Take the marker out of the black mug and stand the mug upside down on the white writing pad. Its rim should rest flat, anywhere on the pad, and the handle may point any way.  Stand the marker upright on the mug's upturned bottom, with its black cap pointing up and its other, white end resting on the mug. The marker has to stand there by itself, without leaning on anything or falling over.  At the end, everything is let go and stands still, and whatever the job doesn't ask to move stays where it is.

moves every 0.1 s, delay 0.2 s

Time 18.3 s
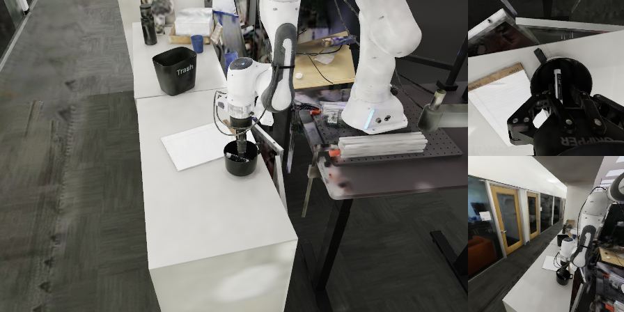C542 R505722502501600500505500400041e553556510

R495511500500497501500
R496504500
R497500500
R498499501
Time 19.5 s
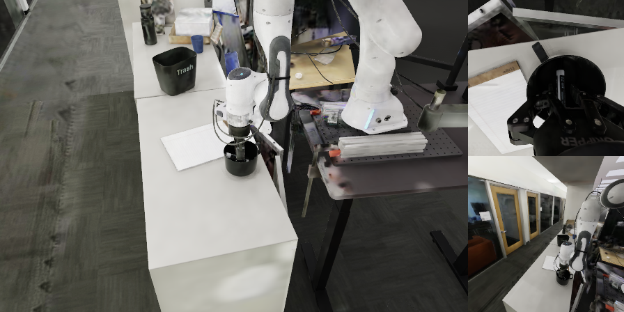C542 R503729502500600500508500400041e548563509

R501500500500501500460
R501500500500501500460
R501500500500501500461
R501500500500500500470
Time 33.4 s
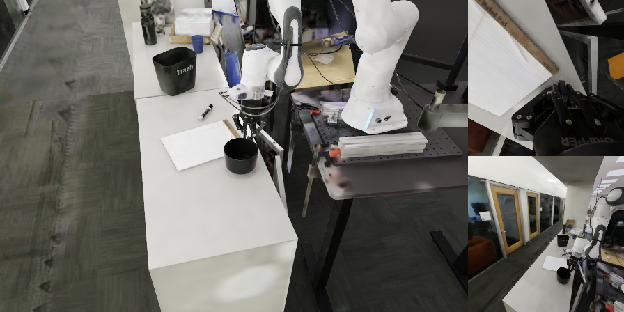C542 R512726525494597476595499470024e562567562

R478510489467487508500
R477510488464490508500
R478510485463493507500
R479509481464495506500
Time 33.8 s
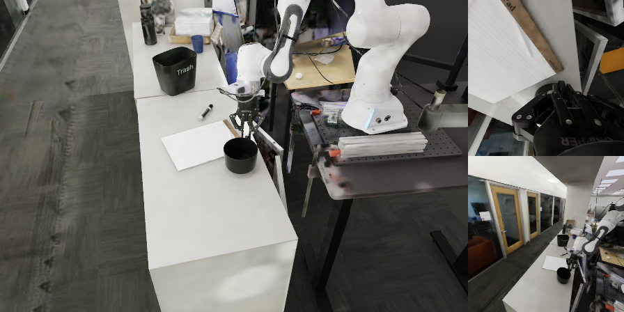C542 R510727527496589454599497487024e580583586

R481508479468497505500
R483506480471498504500
R485505482476498503500
R488503484480498502500e500543499
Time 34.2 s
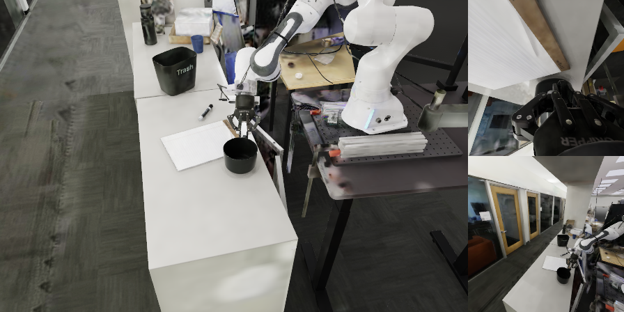C542 R507728526496571429600499493024e597605597

R490503486485499501500e493527497
R494502488489498500500
R497503490493498499500
R498503490496497498500
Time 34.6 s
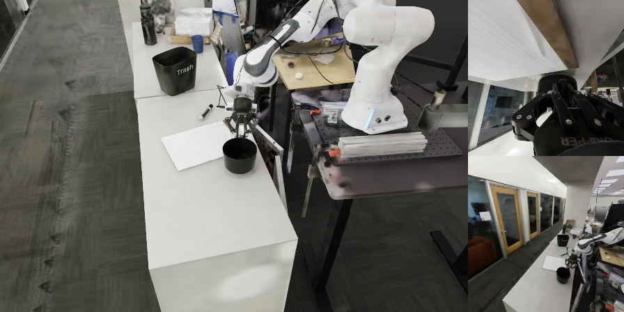C542 R505728525493557418600501493024e600617598

R498503490497498498500
R499503489497498498500
R499504491498498498500
R499504494
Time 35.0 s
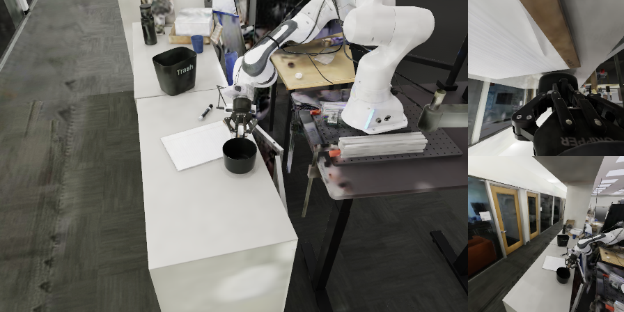C542 R504728524494554416600501494024e600618598

R500503498
R501502500
R502501502
R503501502
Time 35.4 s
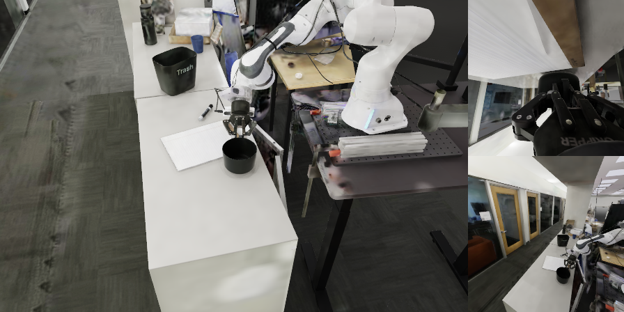C542 R503729522496553415600500495024e597620597

R503500501
R503500501
R502500501
R502499501
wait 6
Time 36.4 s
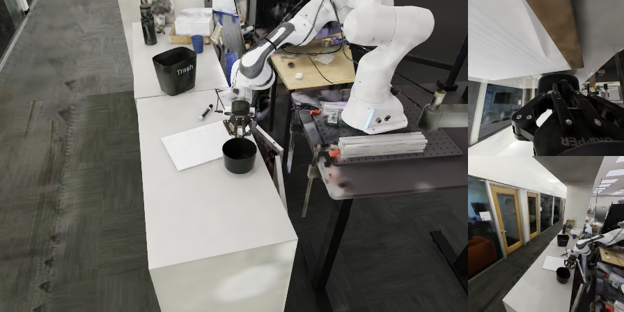C542 R504729522496553415600500495024e597620597

hold
hold
hold
hold
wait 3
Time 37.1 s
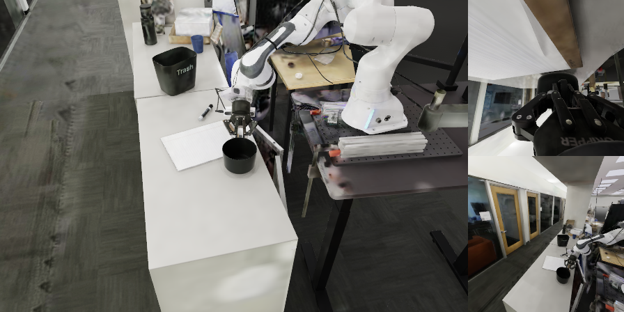C542 R504729522496553415600499495024e598619597

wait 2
R499501502
R499501506
R499501505500500501476
R499501505500500501476e497496500
R499501503500500500478e496496500
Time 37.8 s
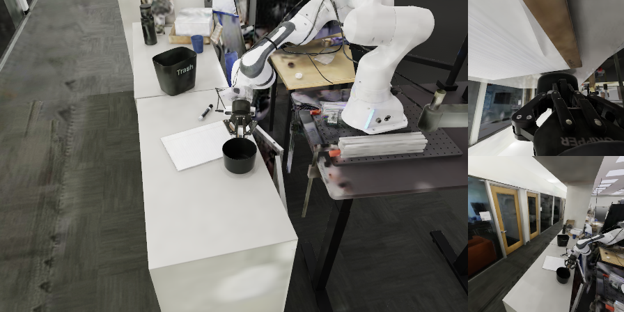C542 R504729523496553415600500495023e598619598

R499501502500500500487
R499501501500500500487
R499501500500500500487
R499502500
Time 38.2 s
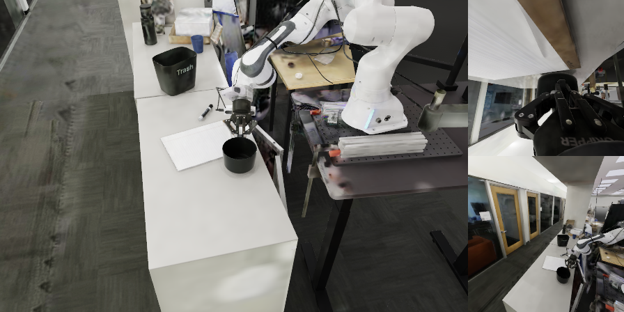C542 R504729524495553415600500495013e598619598

R499502500
R498502500
R498501500
R498496500
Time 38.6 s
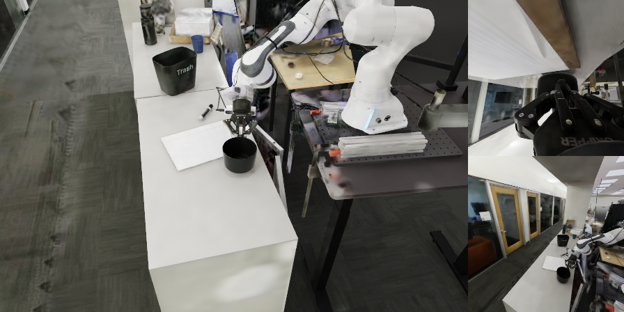C542 R505729524495553415600500495013e598618598

R498490500
R499475501500500499490
R499462500499501498490e503469502
R499459501496505489490e500469501
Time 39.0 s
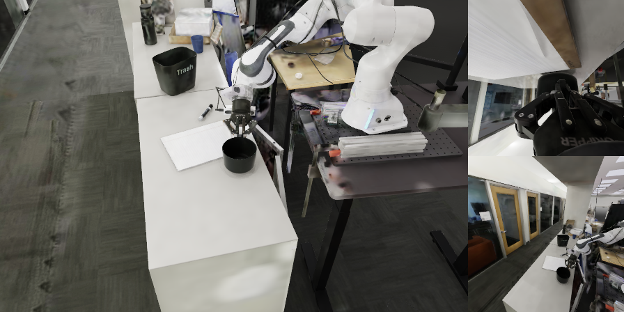C542 R504728524496553415600500495013e597617598

R501463502493508480490
R502472504491511472490
R501479503489513467490
R498483503487514464490
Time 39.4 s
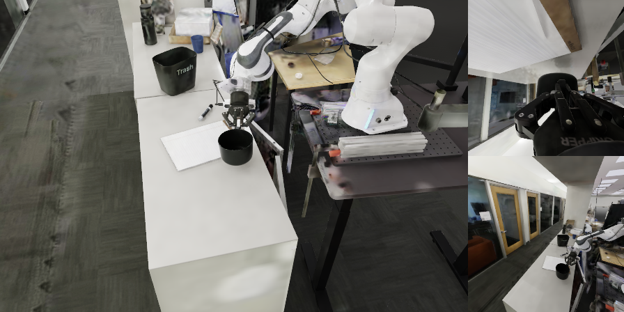C542 R502719524495550413599491489013e596611598

R496486504486514463490
R496489505486514462490
R495490505486514462490e485502496
R495491505486515462490e486502496
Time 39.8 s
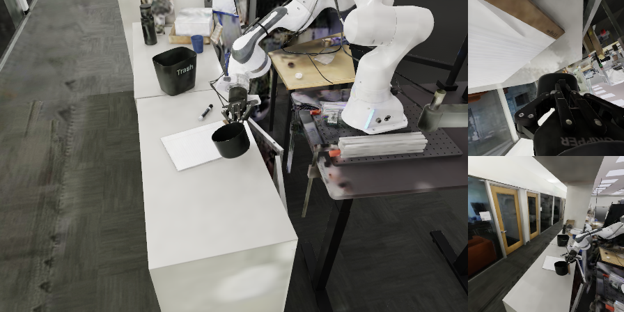C542 R501713525497540408588458478013e594608597

R495491504486514462490
R496492504486514462490
R496491504485514462490
R496491503485514462490
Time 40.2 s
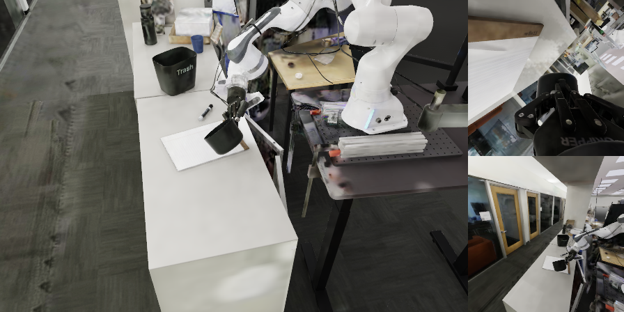C542 R498711526493529404563427473013e590609596

R497491503485513462490
R496490503484513462490
R495489502484513462490
R493487502484513462490e495493498
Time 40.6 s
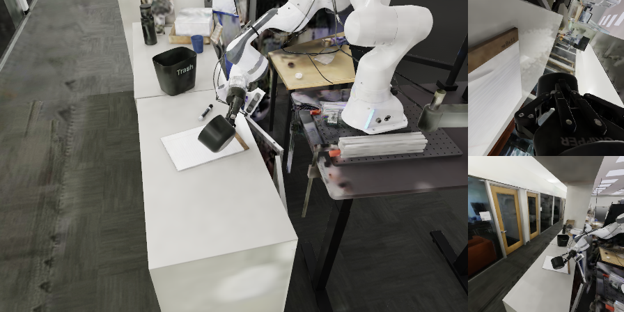C542 R495709527485519403530407477013e588609595

R493486502484513462490e495489498
R492484501484513461490
R492483501484513461490
R492481500485513461490
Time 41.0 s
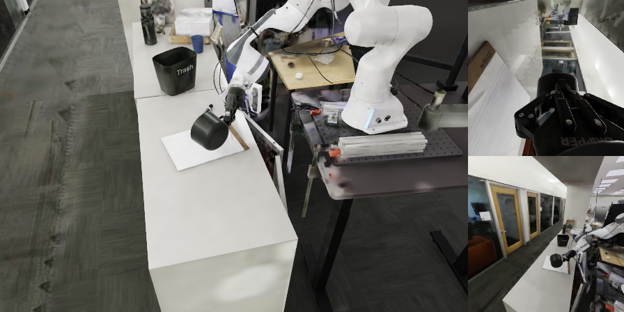C542 R490706528474512404493401490013e587608595

R492482500485513461490
R491482500485513461490
R490483499485513461490
R488484500485513461490
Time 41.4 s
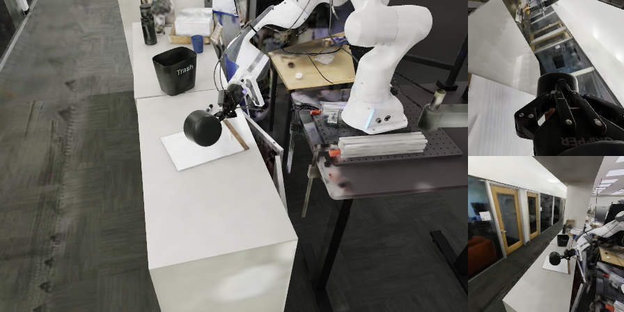C542 R485702529462509408459409508013e586603594

R486485499484513461490
R484487500484513461490
R483488501484514461490
R481490502484514461490
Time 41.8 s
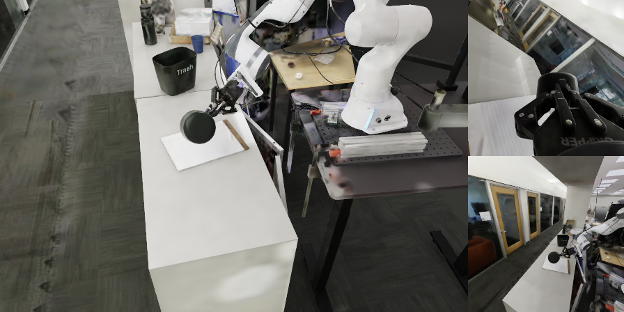C542 R479698530452512413434431528013e585597593

R480492502483514461490e485472486
R481493502484513463490e484473485
R482494502485513464490
R487498502486511469490
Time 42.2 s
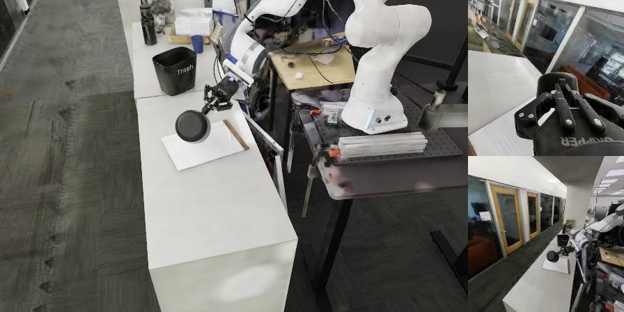C542 R471696532443518420421462547013e581590590

R490501503488510472490
R496510502490507480490
R501518502492504486490
R503520502493503491490
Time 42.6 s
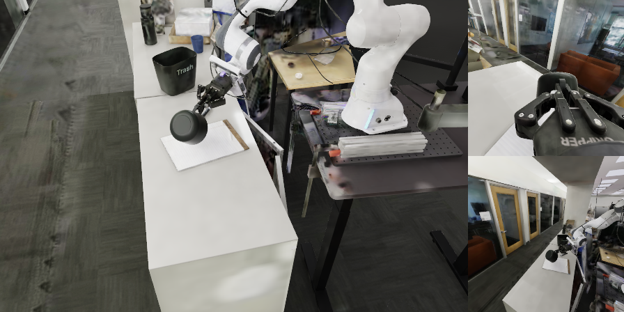C542 R465695532440526424420488559013e576585586

R502520502494502494490
R501517503494502495490
R501516504494502496490
R506518509494501496490
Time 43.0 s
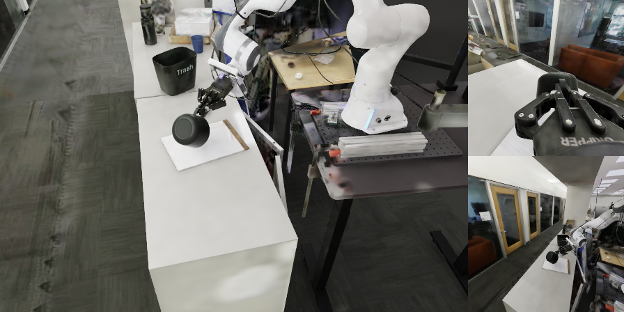C542 R466699533441530425420494560013e574585585

R510521513494501497490
R515522518494501497490
R519521521494500498490
R521521521493499499490
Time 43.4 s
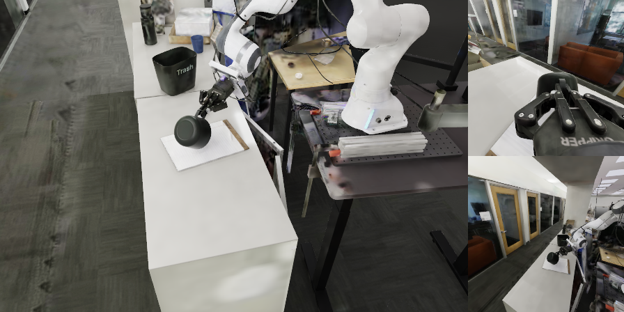C542 R467704536440531426421496562013e574587585

R522521522493499499490
R523526523493500499490
R524530522494500498490
R523534520494500498490e508531512
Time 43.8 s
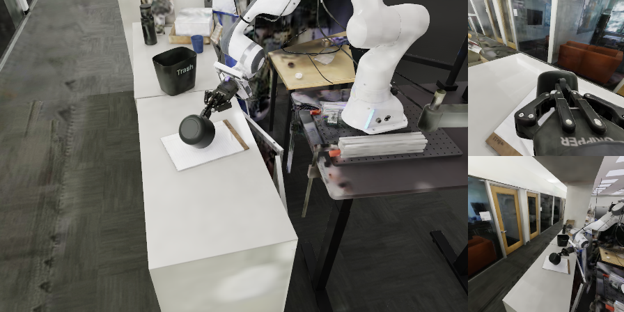C542 R471708543440531426421496561013e576589587

R522536518494500499490
R519537514494499499490
R517539510494499499490
R515537506494499499490
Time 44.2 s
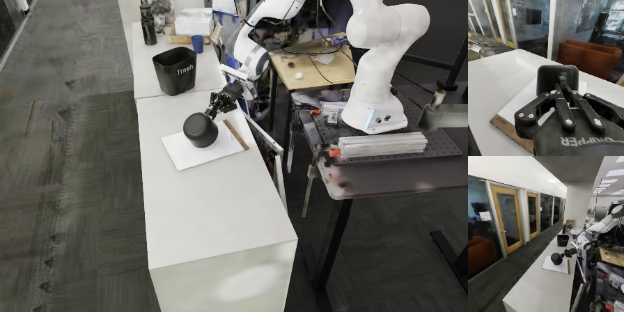C542 R477715550440531426422497562013e577593589

R513536503495499499490
R511532500495498499490
R510529498495498499490
R509524496495498499490
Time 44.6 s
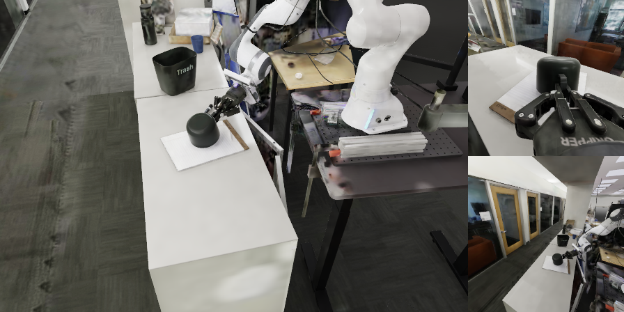C542 R479722554439530426422497563013e577599590

R508520495495498499490
R508516494495498499490
R508514493495498499490
R508512493495498499490
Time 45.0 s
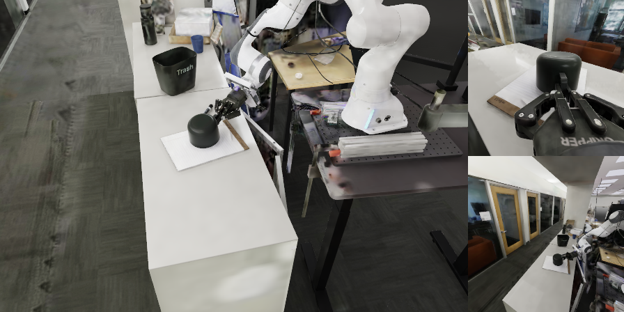C542 R480726556439530427422497563013e577603591

R508511492495498499490
R508511492495498499490
R509511492495498498490
R508510493496498498490
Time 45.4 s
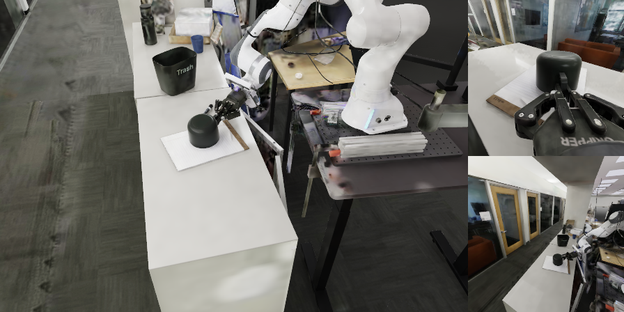C542 R480727556439530426422497563013e577604591

R505507495496499498490
R502503498497500498490
hold
R500497502
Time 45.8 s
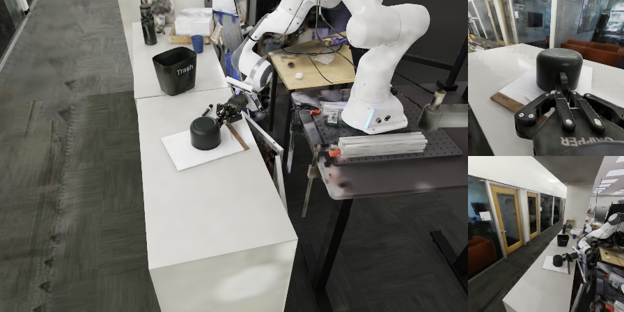C542 R482730553441528424421499561013e578607591

R500496502
R500496502
R500496502
R500496502
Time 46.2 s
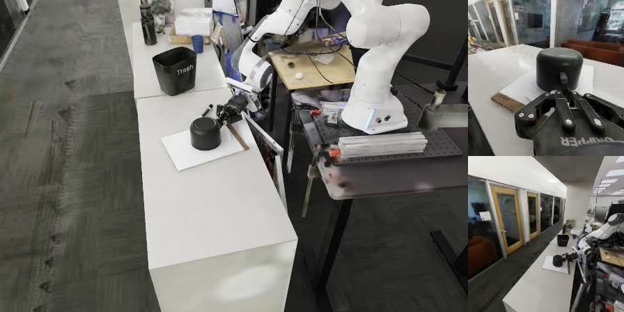C542 R482730553441527424421501561013e578608591

R500496502
R500496501
R500496500
R499497498
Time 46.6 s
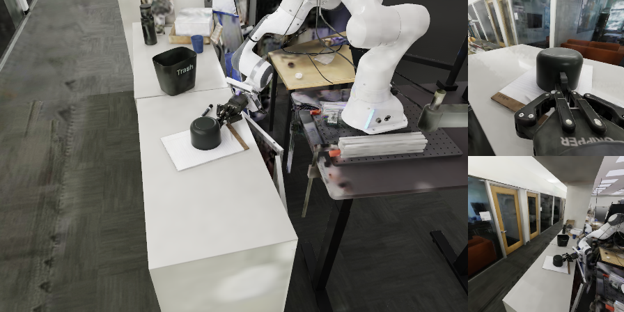C542 R482730554441527424421501562013e578608591

R500497498
R500498497
R501499498
R502500498
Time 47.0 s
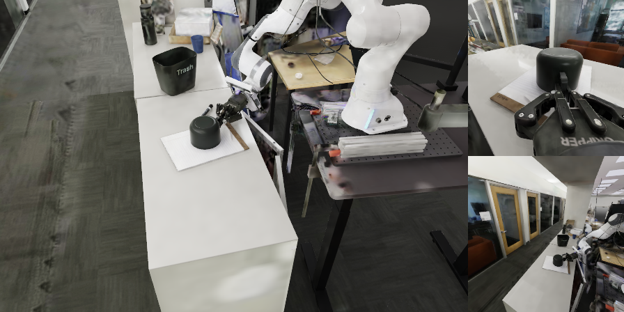C542 R481730554441527424421500562013e578608591

hold
hold
hold
hold
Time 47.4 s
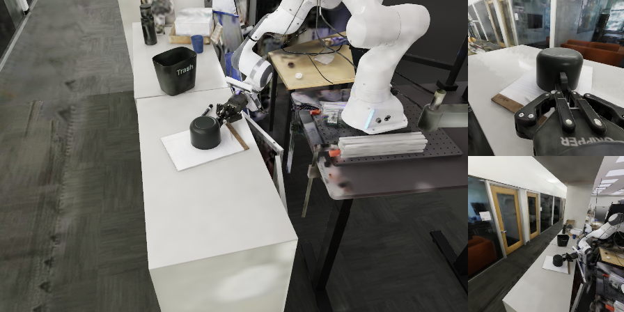C542 R482729553441527424421501561013e578607591

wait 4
R499500500501500500525
R499500500501500500525
R499500500501500500525
R499501500501500500516
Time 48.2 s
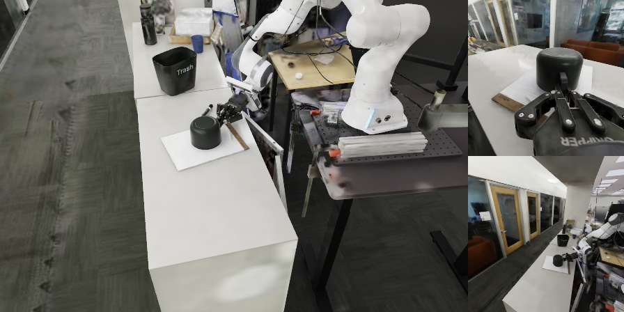C542 R482729554441527424421501562017e578607591

R500502500500500500507
R500502500
R500502500
R500502500
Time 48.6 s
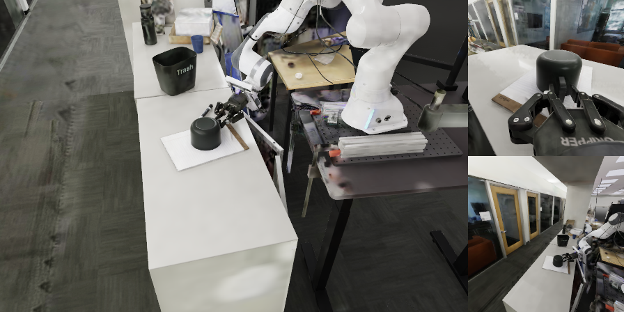C542 R482729554441528424421501562038e578607591

R500502500
R500502500
R500502500
R500502500
R503499504500500500516
R506496508500500500516
R512489520501499500514
R518481531502499500505
R507481546509494496500
